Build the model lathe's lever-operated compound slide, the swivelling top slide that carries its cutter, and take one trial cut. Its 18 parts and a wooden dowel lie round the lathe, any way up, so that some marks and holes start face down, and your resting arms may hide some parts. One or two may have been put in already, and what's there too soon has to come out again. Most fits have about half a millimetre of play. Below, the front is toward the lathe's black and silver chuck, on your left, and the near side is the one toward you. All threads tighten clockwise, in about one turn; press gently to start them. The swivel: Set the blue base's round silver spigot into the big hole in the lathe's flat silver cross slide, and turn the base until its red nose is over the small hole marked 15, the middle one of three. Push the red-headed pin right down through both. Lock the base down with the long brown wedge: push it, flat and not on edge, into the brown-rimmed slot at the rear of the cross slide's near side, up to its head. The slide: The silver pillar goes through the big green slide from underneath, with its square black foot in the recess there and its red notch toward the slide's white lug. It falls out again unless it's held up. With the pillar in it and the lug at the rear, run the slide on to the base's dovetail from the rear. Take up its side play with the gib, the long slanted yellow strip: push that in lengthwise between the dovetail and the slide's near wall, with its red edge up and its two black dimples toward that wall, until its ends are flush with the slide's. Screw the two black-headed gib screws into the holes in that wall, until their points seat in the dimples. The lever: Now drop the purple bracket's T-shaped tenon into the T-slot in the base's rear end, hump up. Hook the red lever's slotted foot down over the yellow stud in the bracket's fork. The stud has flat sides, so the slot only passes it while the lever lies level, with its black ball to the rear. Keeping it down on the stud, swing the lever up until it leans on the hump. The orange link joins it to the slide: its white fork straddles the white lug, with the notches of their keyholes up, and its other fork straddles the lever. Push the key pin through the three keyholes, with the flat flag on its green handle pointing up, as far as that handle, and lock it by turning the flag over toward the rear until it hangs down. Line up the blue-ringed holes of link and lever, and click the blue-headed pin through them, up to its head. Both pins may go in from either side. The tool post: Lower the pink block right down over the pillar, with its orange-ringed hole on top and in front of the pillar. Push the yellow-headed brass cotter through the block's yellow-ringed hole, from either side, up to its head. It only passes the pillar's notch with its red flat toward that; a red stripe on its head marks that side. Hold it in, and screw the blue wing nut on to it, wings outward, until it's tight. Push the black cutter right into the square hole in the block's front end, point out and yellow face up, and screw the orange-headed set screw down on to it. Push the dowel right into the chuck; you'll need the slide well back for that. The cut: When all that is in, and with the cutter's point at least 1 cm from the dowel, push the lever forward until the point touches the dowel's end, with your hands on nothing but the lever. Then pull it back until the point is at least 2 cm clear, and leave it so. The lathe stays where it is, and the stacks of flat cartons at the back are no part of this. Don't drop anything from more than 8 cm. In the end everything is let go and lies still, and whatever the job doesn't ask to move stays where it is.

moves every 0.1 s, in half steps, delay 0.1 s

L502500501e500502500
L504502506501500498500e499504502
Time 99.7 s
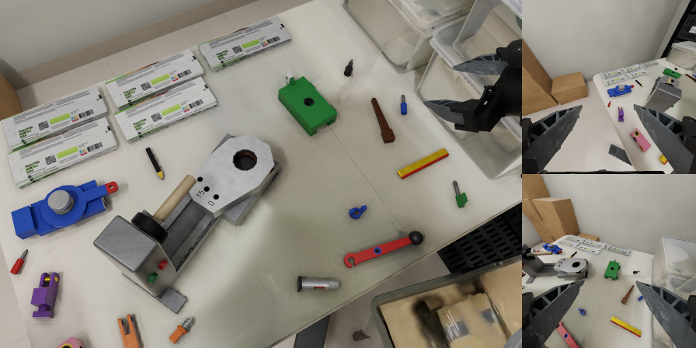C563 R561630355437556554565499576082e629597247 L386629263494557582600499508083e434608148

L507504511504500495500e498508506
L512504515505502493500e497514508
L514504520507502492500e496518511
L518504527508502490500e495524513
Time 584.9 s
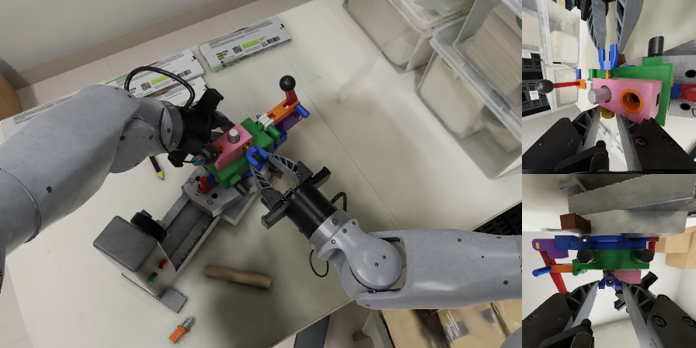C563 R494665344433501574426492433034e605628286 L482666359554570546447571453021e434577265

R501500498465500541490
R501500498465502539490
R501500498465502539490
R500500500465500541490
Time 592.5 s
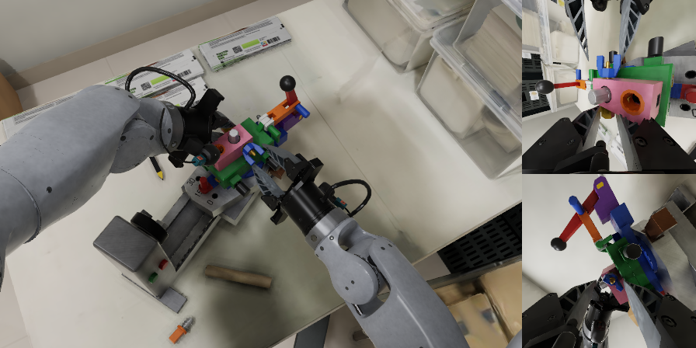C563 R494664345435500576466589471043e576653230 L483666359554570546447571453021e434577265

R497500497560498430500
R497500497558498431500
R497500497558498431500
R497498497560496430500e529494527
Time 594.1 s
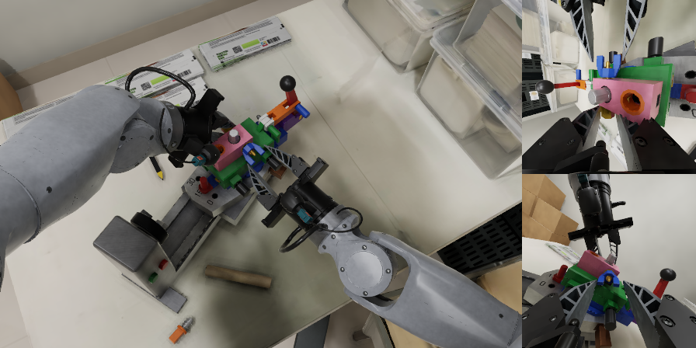C563 R493664345434500575564448556041e598646253 L483666359554570546447571453021e434577265

R499502502500500500460
R502502501500500500467
R501500503500500500467
R501500503500500500467
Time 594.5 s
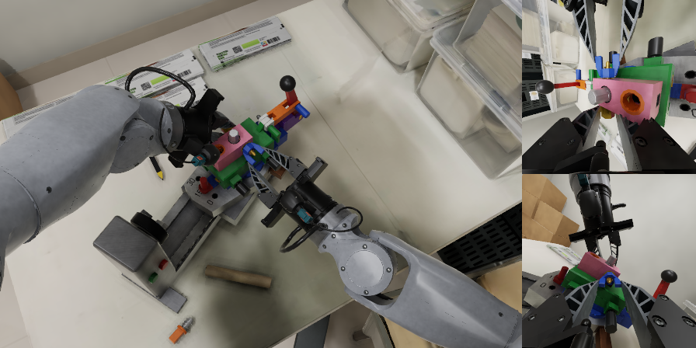C563 R493664345433499575564448557034e598647253 L483666359554570546447571453021e434577265

R500500500
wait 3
R501500503485500514490
R501500503470500530490
R503500503468502538490
R503500503467502539490
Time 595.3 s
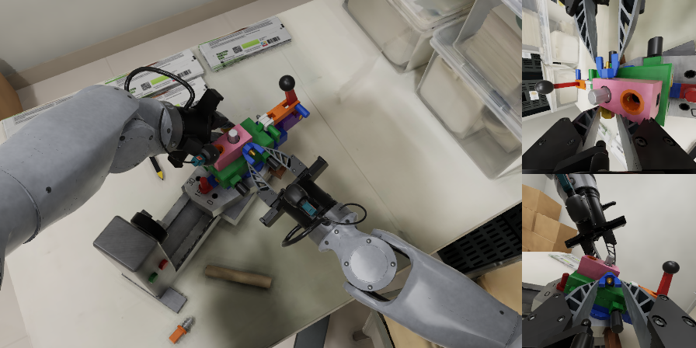C563 R493664345433500574570467563034e597647252 L482666359554571546447571453021e434577265

R503500503465502539490
R504500501466500537490
R504500501468500538490
R503500503468502538490
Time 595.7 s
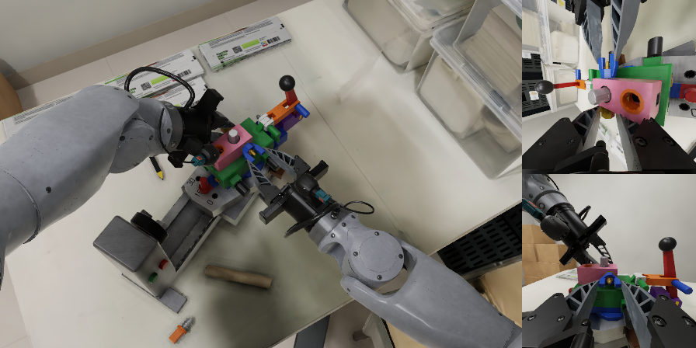C563 R493664345433500574574504567034e595649248 L483666359554571546447571453021e434577265

R503500503468502538490
R503502503468500538490
R503502503466500537490
R503502503466502537490e474510472
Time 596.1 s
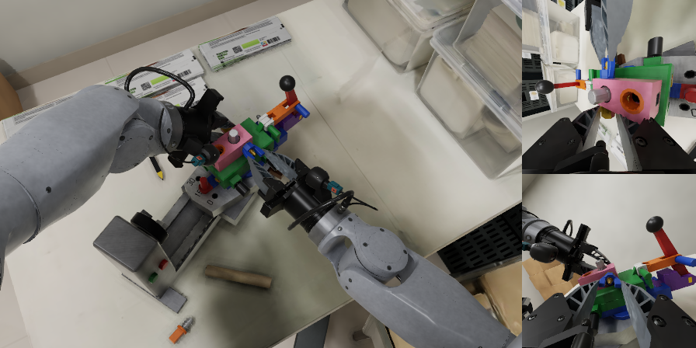C563 R493664345433499574568541562033e592650245 L483666359554571546448571453021e434577265

R502502501480502521490e479508476
R504500501494502506490
hold
hold
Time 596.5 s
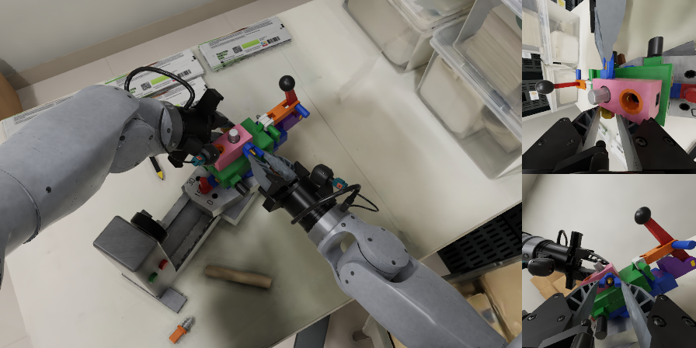C563 R493664345433500574562555556033e589651241 L483666359554570546448571453021e434577265

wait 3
R502502501495502507490
R502502501490502511490
R502502501487500514490
R501502503487500514490
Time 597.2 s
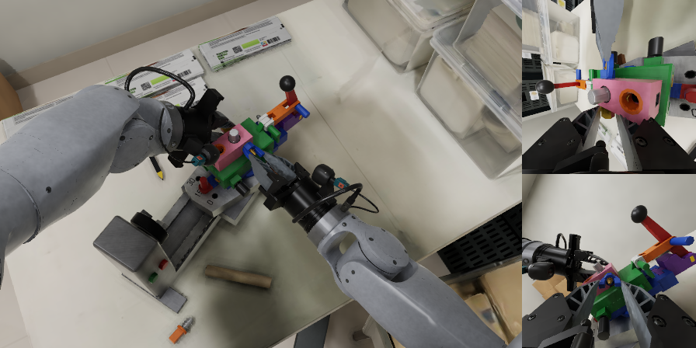C563 R493664346433500575559562553033e588652241 L483666359554570546448571453021e434577265

R500502500493500508490
R495500496499498502478
R490494492502496501491
R490494492502496501491
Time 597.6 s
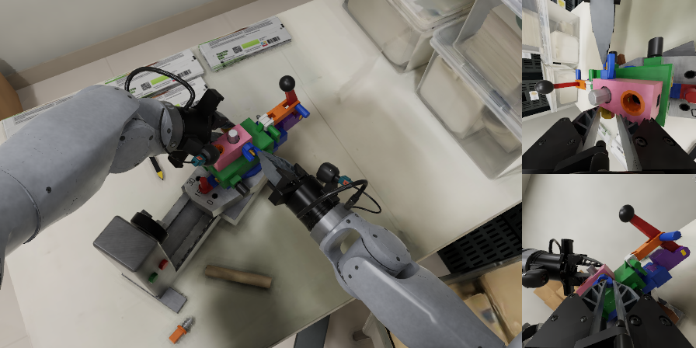C563 R495665347435501576557567548010e588652240 L483666359554571546447571453021e434577265

R488494492502496501491
R488494492
R490494492
R490494492
R488494492
R488494492
R490494492
R490494492
R488494492
R495496496502496501514 L500500500502500501514
R500498500502496501508 L500500500502500501506
hold
L495500502
R510502482 L478486501500498500508
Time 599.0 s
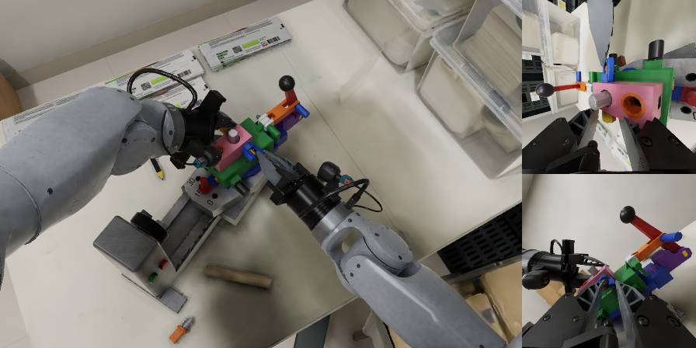C563 R495664347434500575556567549018e588651240 L484666359555570546447571454027e434577265

R524502468 L462472499500496500508
R530510468504498489488 L457472502498482493505
R528518476509496475488 L464480506496468488500
R525522488513494469500 L469490504495464485500
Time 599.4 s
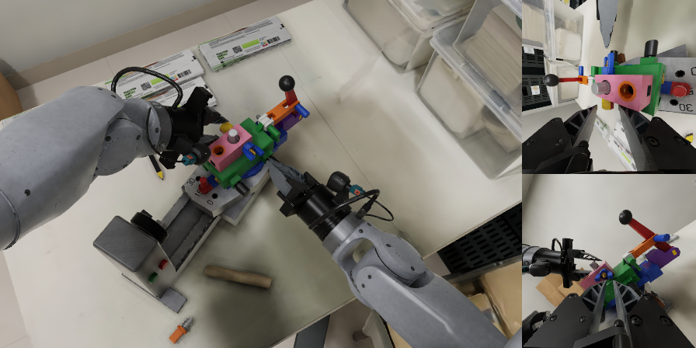C563 R499666342433502574559563551007e593649237 L478663358553570549454572448033e431575262

R522524493514492467500 L471488505495466485500
R518528496512492466500 L468490506495466485500
R518528498512492466500 L470490507495464485500
R516528501512492466500 L471492505495464485500
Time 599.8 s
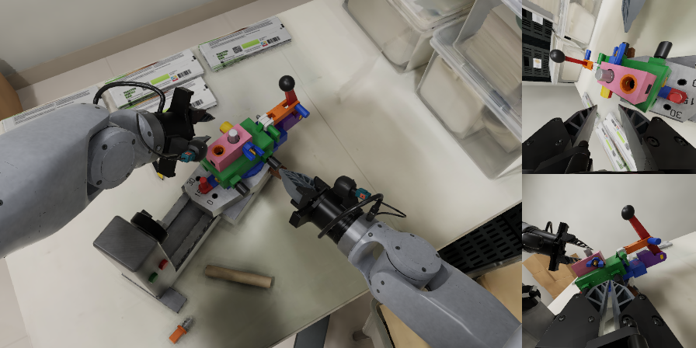C563 R504672341431512572569543559002e599645239 L473663358547567558476572435033e426575259

R516528501514492467500 L471492505495466485500
R514528503514492467500 L470492507495466483500
R514530503512492466500e512490513 L470494507495464483500
R514532503512492466500e511492512 L471498505495464485500
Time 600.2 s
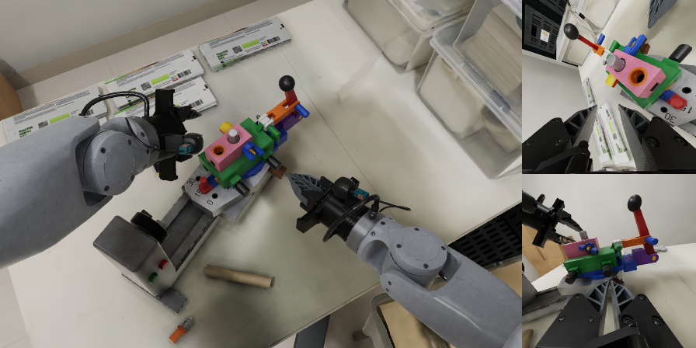C563 R508677342432522570573519565002e604642243 L468662359539565565501570429033e423575256

R515530505514494467500 L471496505495466485500
R507532511511494468500 L471496505495466485500
R497534516510492472500 L468496506495464485500
R495518513508496484500 L471498505495464485500
